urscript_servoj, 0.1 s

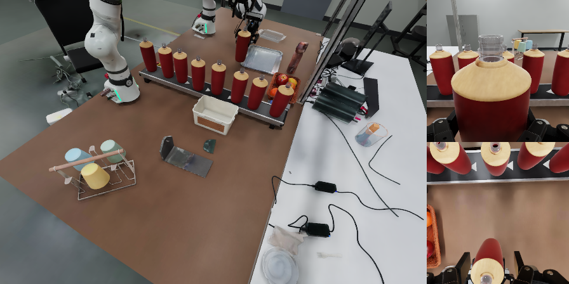R joints 30 25 19 -68 -8 91 136, 485 -72 411, -1 0 -100, -100 -3 1, 60. L joints -11 24 -24 -115 -99 131 141, 503 20 243, 1 -96 -27, -100 -1 0, 77. Camera 835 -1113 772, -22 55 -81, 89 45 6
servoj([0.5153, 0.4302, 0.3399, -1.1822, -0.1407, 1.5833, 2.3819]) # right
rq_move(82) # right
servoj([-0.1913, 0.4241, -0.4212, -2.0110, -1.7264, 2.2816, 2.4567]) # left
rq_move(32) # left

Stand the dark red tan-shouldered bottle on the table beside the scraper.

rq_move(83) # right
servoj([-0.2538, 0.4339, -0.4546, -1.9456, -1.7866, 2.3693, 2.4286]) # left
rq_move(147) # left
